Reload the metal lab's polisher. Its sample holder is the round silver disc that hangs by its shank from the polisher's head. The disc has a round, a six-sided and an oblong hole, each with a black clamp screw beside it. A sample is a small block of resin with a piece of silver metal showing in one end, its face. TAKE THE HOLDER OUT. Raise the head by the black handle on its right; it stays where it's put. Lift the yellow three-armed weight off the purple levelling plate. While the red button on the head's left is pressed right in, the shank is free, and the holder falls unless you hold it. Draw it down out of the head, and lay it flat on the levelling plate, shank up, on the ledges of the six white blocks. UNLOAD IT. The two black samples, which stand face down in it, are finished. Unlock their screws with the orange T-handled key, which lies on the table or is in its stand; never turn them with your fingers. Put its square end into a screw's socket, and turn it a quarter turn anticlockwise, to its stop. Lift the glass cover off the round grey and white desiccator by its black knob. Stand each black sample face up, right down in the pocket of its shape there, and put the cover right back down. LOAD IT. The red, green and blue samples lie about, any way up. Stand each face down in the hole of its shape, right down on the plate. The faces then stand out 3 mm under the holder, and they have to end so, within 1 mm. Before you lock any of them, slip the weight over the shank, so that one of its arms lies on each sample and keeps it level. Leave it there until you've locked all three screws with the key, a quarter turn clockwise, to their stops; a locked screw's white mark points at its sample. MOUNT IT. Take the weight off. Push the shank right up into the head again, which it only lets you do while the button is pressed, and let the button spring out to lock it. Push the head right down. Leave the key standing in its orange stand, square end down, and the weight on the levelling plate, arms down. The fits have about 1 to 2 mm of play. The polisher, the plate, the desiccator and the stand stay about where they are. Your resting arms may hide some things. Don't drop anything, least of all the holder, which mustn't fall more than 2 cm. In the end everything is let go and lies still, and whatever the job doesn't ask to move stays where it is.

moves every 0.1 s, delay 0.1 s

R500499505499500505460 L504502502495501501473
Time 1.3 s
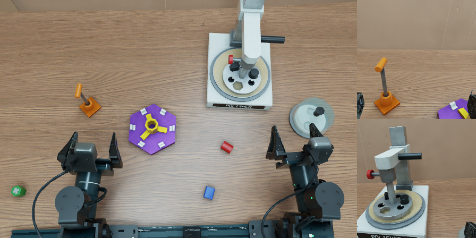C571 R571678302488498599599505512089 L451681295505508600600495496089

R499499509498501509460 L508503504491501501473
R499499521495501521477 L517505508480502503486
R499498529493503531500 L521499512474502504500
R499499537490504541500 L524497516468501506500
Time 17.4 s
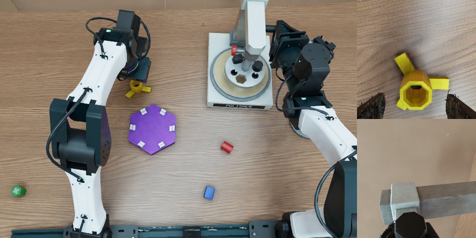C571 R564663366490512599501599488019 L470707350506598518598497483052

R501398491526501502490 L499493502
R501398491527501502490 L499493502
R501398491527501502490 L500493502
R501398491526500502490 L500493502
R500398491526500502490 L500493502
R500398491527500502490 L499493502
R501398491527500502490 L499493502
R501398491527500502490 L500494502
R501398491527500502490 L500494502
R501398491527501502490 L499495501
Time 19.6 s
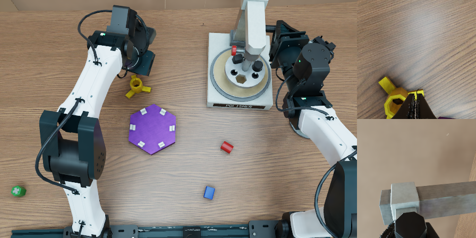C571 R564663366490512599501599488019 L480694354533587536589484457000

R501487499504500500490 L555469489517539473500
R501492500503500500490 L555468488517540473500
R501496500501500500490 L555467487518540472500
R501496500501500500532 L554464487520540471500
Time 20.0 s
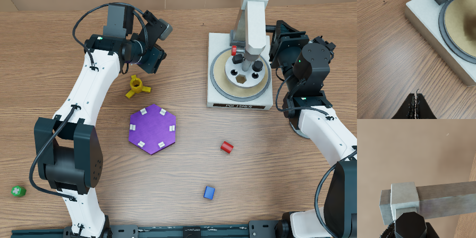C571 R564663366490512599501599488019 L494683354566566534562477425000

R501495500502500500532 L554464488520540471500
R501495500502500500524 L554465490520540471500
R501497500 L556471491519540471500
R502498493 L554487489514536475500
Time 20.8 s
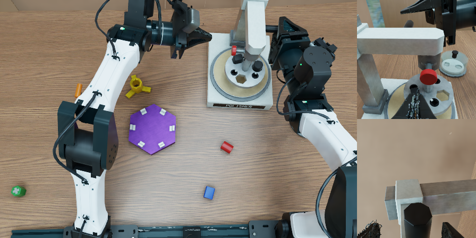C571 R564661360489510599501600490050 L522663354598518501499506400000

R502507449501498477500 L518538494490506499500
R497519457501496463500 L510540496488504501500
R492526464502495454500 L506537498489502501500
R489529470502494447500 L504533498490502501500
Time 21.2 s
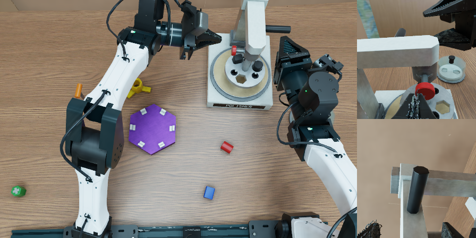C571 R562662347486510598527596494050 L526665353599516497497506400000

R490529474503495443500 L504531497490502501500
R491526477505496442500 L504530497491502501500
R492527478506496441500 L504530497491502501500
R493528479506496441500 L504530497492503501500
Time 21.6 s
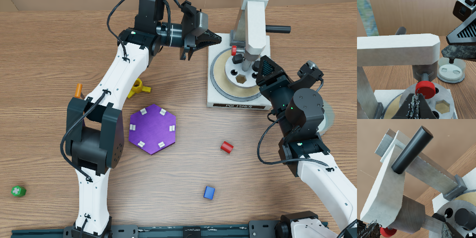C571 R555670340482514597572569504050 L526665353599516498497504400000

R494528480506497440500 L504529497492503501500
R495526486505498445500 L504529497492503501500
R497526493504499450500 L504529497492502501500
R501526506502501461500 L504529498493502501500
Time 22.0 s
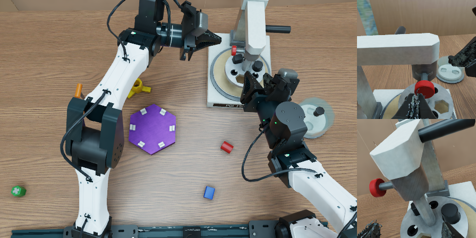C571 R549675336481514597596525515050 L526665353599516497497504400000

R503528514499501471500 L504529498493502501500
R505522515498502481500 L504529497492502501500
R504509515500502489500 L504529497492502501500
R506499510502502494500 L504529497492502502500
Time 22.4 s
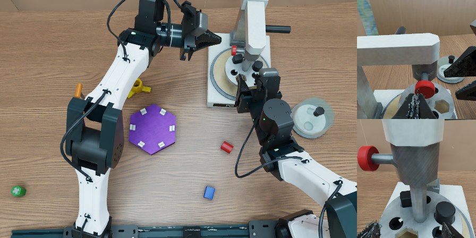C571 R548683341483519597599503516050 L526665353599515497497504400000

R507499505501503496500 L504528497492502502500
R507500501501502497500 L504527498493502501500
R506499501501502497500 L504526499494502501500
R506500501500502498500 L504526498494502501500
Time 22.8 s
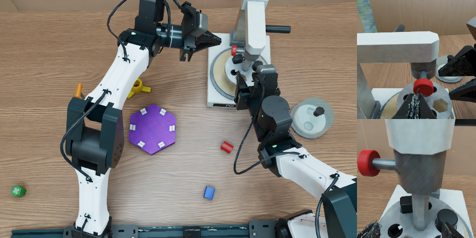C571 R547682342483518597599501517050 L526666353599516497497503400000

R506501500500502498500 L504527498494502501500
R506501500500502498500 L504527498494502501500
R506501500500502498500 L504527498494502501500
R506501500500502498500 L504527498494502501500
R506501500500502498500 L504527498494502501500
R506501500500502498500 L504525498494502501500
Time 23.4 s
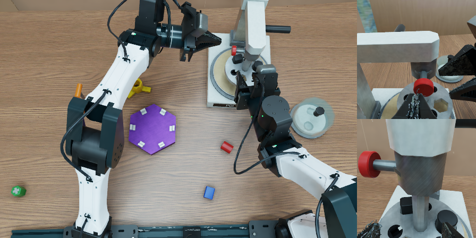C571 R547682342483518597599501517050 L526668353599516497496502400000

R506501500500502498500 L503519498495502501500
R506501500 L502509499497501500500
R504501500 L500502499
R504501500
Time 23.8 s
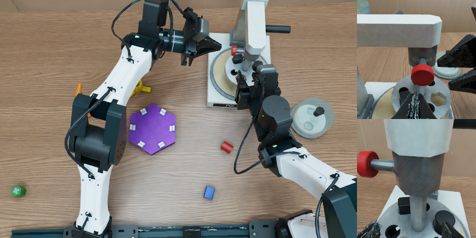C571 R548682342484518597599499516050 L527672353599517495496498400000

R503501500 L500501498
R503502500 L500502498
R503502500 L500502499
R503502500
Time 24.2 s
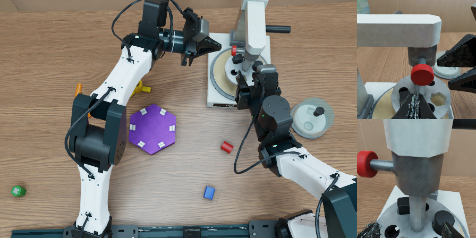C571 R548682342484518597599499516050 L527672353599516495495498400000

R503502499
R503502499
R503502499
R503502499
R502502499
R502502499
R502502499
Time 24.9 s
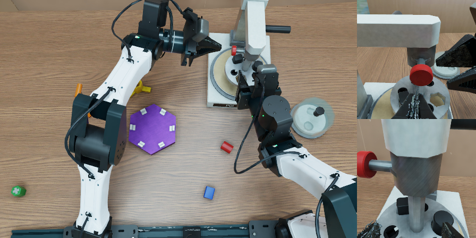C571 R548682342485518597599499516050 L527672353599516495495497400000

R502502502 L503500500
R501502505 L505500499
R500502512 L511500498
R499500518 L515500497
R500500521 L514502498498500501500
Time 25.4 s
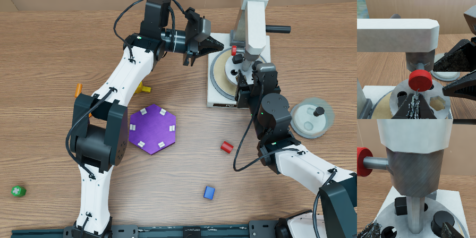C571 R549684345486519597599499515050 L529671352599515493493499400000

R500502521 L510504500497499501500
R499502518 L505504504
R498501516 L501502505
R497500511 L500501504
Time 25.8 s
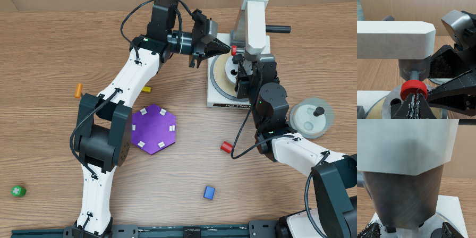C571 R549685352488519597599499513050 L532672351599514492492496400000

R497499507 L500501504
R497499504 L500501504
R497499502 L500501504
R498499502 L500501504
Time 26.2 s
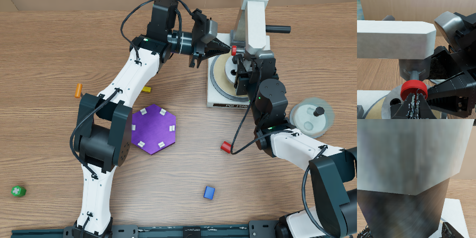C571 R549685353487519597599499513050 L532672351599514492492496400000

R498499501 L500501504
R498499501 L500501503
R497499501 L500500502
R497499501
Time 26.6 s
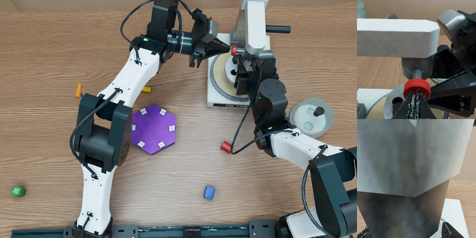C571 R549685353487519597599499513050 L532672351599515493494496400000

R498499501
R498499501
R498499501
R497499501
R498499501
R498499501
R498499501
R498499501
R498499501
hold
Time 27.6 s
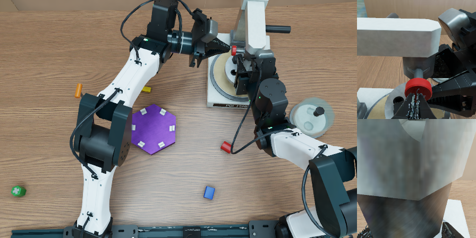C571 R549685353486518597599499514050 L532672352599516494494496400000

hold
hold
hold
R500500500500500500460
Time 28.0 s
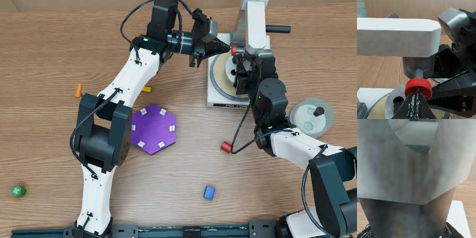C571 R549685353486518597599499515050 L532672352599516494494496400000

R501500500500500500460
R501500500500500500471
R501500500500500500483
R501500500500500500483
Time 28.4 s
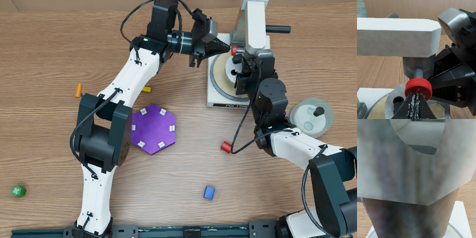C571 R548685353485518597599499515018 L532672352599516494494496400000

R501500500500500500483
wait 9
R501492501502501500490 L501499500
R500484503504501501490 L502499500
R500484503504501501490 L505499500
R500485502504501501490 L508499500
R500485503504501501490 L511499499
R500485503504500501490 L512500498
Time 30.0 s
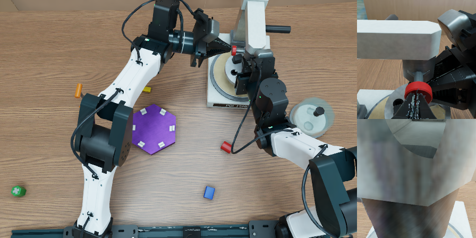C571 R548685354485518597599499516018 L533672352599515494494497400000

R500485502504500501490 L513500496500502500500
R500485502504500501490 L517501492
R500485502504501501490 L520501489500504500500
R500485502504501501490 L522501486500504500500
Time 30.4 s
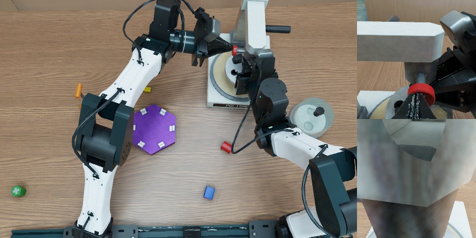C571 R548685354484518597599499516018 L534672352599515494495497400000

R500485502504501501490 L522501485500505500500
R500485502504501501490 L521501485500505500500
R500484503504501501490 L519501485499505500500
R500484503504501501490 L518501485499505500500
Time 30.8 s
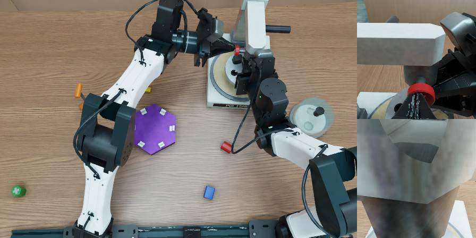C571 R548685353484519597599499516018 L535672352599516494495497400000

R500485503504501501490 L518501485499506500500
R500484503504501501490 L518501485499506500500
R500484503504501501490 L518501485500505500500
R500484503504501501490 L518501485500505499500
R500485502504501501490 L518501485500506499500
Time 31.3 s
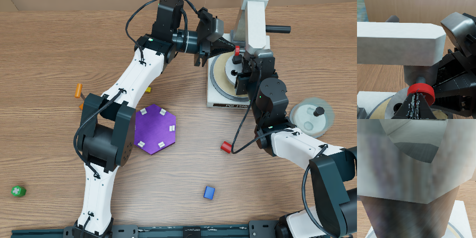C571 R548685353484519597599499516018 L535672352599516494495496400000

R500485502504501501490 L518501485500505500500
R499499497500500500490 L518501485500505500500
R499513492496499499490 L518501485500505500500
R500520492495499499490 L518501485500505500500
R500527492494499499490 L518501485500505500500
R500533491494499498490 L518501485500505500500
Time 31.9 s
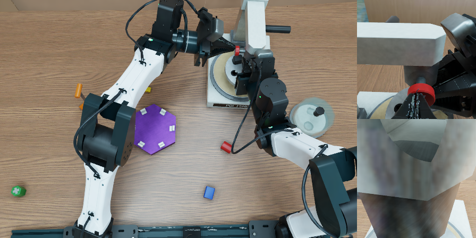C571 R548686353484520597599499516018 L535672352599516494495496400000

R500535491494499499490 L518501485500505500500
R500526491495499499490 L518501485500505500500
R500516492497499500490 L518501485500505500500
R498500497501499501490 L518501485500505500500
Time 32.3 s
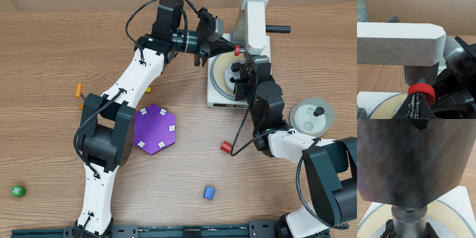C571 R549693352485525596599498516018 L535672352599516494495496400000

R497491500504499502490 L518501485500505500500
R497493500504499501490 L518501485500505500500
R497494500503499501490 L518501485500505500500
R498498499 L518501485500505500500
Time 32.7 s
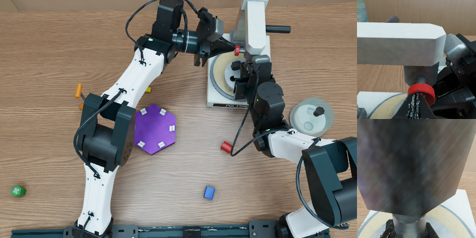C571 R549692353484522596599498516018 L535672352599516494495496400000

R498499499 L518501485500505500500
R498499499 L518501485500505500500
R498499499 L518501485500505500500
R498499499 L518501485500505500500
R498499499 L518501485500505500500
R498500498 L518501485500505500500
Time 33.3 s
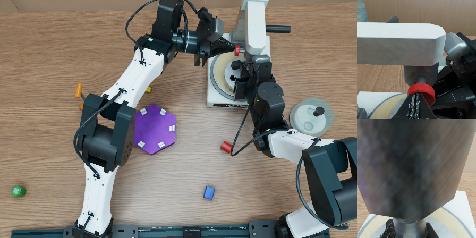C571 R548691353484521596599499516018 L535672352599516494495496400000

R498501498 L518501485500505500500
R498501498 L518501485500505500500
R501514496497500500490 L518501485500505500500
R503528493495500499490 L518501485500505500500
R502528493494500499490 L518501485500505500500
R502525492494500499490 L518501485500505500500
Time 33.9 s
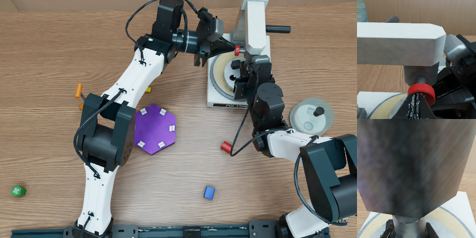C571 R549694353485522596599498516018 L535672352599516494495496400000

R501506497499500500490 L518501485500505500500
R500493502503500501490 L518501485500505500500
R500494502 L518501485500505500500
R500498501 L518501485500505500500
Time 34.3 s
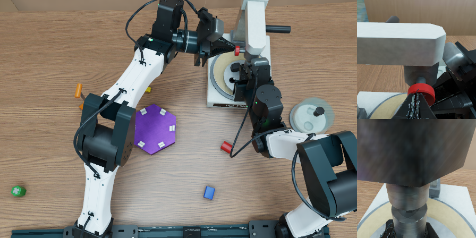C571 R549694353484521597599499516018 L535672352599516494495496400000

L518501485500505500500
L518501485500505500500
L518501485500505500500
L518501485500505500500
L518501485500505500500
L518501485500505500500
R503500501500501500490 L515501486500505500500
R506500501 L512501488500504500500
R513499502500503500490 L505500492500503500500
R518500503500505500490 L498501495500502500500
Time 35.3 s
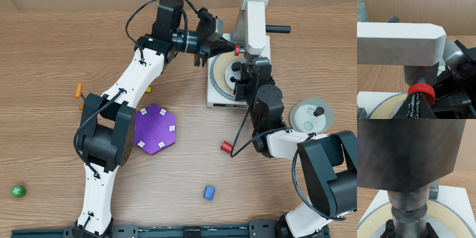C571 R550694353486521597599499515018 L535672352599516494495496400000

R521500504500506500490 L490500498500501500500
R522500503500506500490 L483500500
R518500503500505500490 L478499499
R514500502500504500490 L475496498503501499500
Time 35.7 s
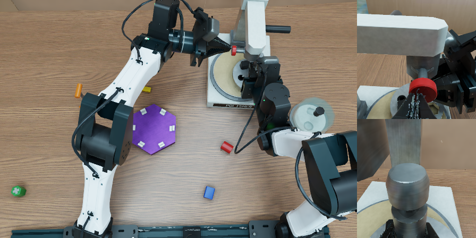C571 R557694354492521597600499509018 L532674352598517494495493400000

R507500501 L475493499504501498500
R503499501 L476491499504501498500
R502500500 L485490495503502498500
L491489493504503498500
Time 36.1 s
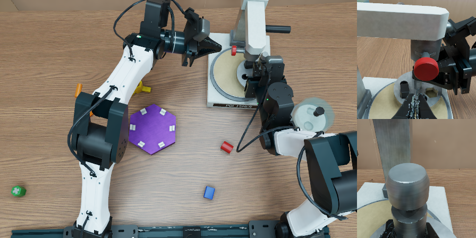C571 R559694355493521598600499508018 L526675354598518495496493400000

L494488493503503498500
L495487494503502497500
L495485496504502497500
L495486495502501498500
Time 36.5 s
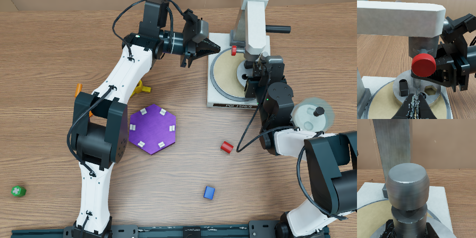C571 R559694355493521598600499508018 L526675353598518494495495400000

L494488494
L495488495
L495487495
L495487495
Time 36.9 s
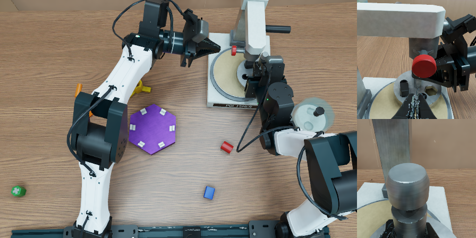C571 R559694355493521598600499507018 L526675353598518494495495400000

L495487495
L495487495
L495487495
L495488495
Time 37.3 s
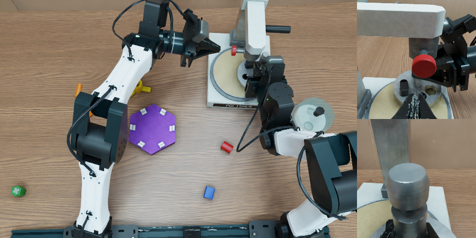C571 R559694355494521598600499507018 L526675353598518494495495400000

L495488495
L496490496
L497493496
L498496497
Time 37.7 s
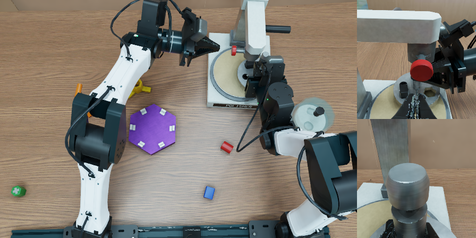C571 R559694355494521598600499507018 L526673353598517494495496400000

L498496497
L498496497
L497496497
L498496497
L498496498
L498496498
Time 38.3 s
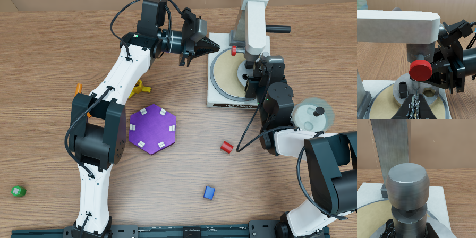C571 R559694355494521598600499507018 L525673352598517494494495400000

L498496498
R500473502506500501490 L491498497499497502540
R500446504513500502490 L483499495496494504540
R502442493513499502490 L464500493492485511528
R504444483512497502490 L449501493489478517505
R497468466506494501490 L433502493487471523500
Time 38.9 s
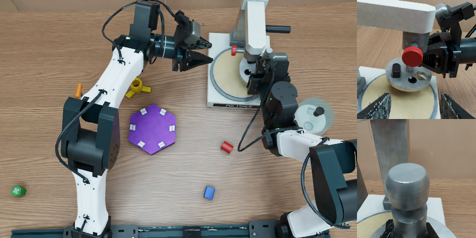C571 R560681354494510599600500506018 L516673347597525501506480402043

R487497450500490500490 L424503493487467526500
R464518446495487499490 L419508492485465529500
R446521450494486500490 L417512492483464530500
R429514458496486501490 L415516492481463531500
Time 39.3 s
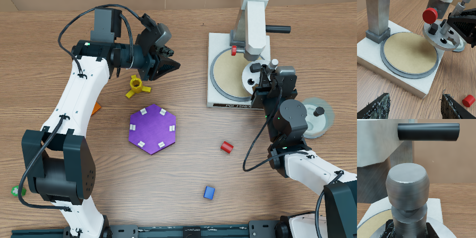C571 R553683339484512598599500516018 L492670341583551523543469415043

R429509465498490502490 L413518491480463531500
R433509471498495502490 L411518490479463531500
R437511476497498502490 L409514491480463532500
R437512482496500501490 L408507492481463532500
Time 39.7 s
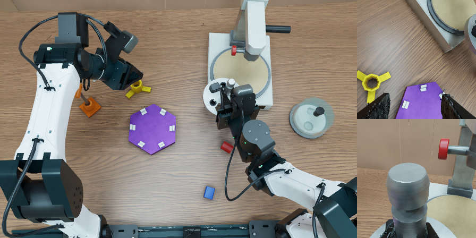C571 R526686327469515594595501532018 L467675333553579529578467446043

R435504486499500502490 L407502491482463533500
R433499487500500503490 L414506493484466530500
R433501486500500502490 L422515496485470528500
R435503485500499502490 L442528500487477521500
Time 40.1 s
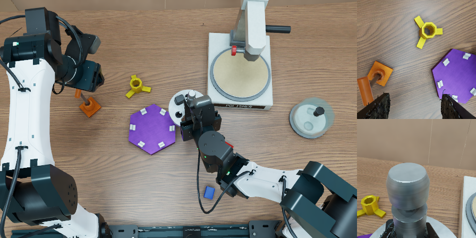C571 R501688322463515592593502537018 L443673329520594527597485480043

R438505485499499501490 L458537503489484516500
R452513487 L474535505492490511500
R463517489499500500490 L484534503493494507500
R481523494 L489527501494496505500
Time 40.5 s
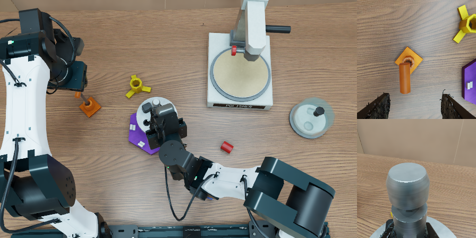C571 R482692317459516590591502541018 L436679330507597523600495492043

R492525497 L491521500495497504500
R498522498 L492517501495498503500
R499520498499502498490 L493516501496498503500
R499513497 L493515502496498503500
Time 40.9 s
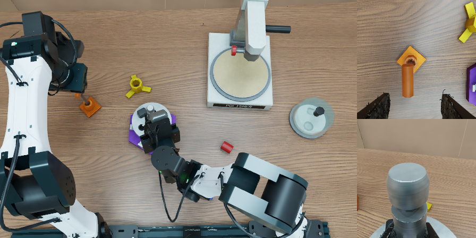C571 R481700317460516590592502540018 L435681330506597522600495493043

R499506496 L493515501496498503500
R498501496 L493515501496498503500
R498500496 L493515501496498503500
R498500496 L493515501496498503500
R498500496 L493515501496498503500
R498500496 L493515501496498503500
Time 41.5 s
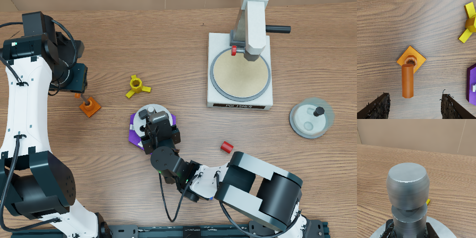C571 R481702317461517590592501540018 L435681330506597522600496493043

R498500497 L494513501496498502500
L496509500497499501500
L497504500
L498501500
